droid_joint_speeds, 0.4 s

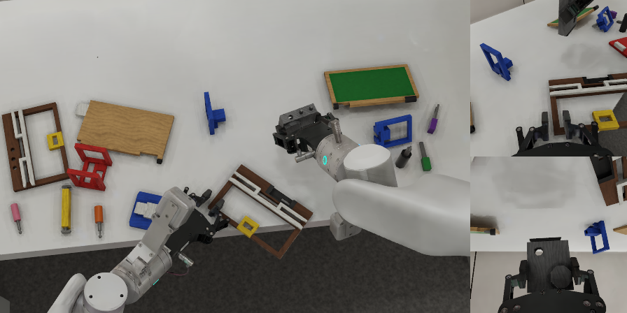R joints 79 21 -112 -69 -66 -12 30, 631 -68 105, 67 18 -72, -26 96 -1, 58. L joints -30 32 60 -60 -42 -8 -16, 547 88 26, 66 -65 -39, -70 -71 -1, 20. Camera 193 89 1060, 38 -5 -92, -12 -99 0

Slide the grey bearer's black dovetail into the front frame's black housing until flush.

[0.00, 0.00, 0.00, 0.00, 0.00, 0.00, 0.00, 0.77, 0.02, -0.05, -0.01, 0.11, 0.01, -0.15, -0.03, 0.71]
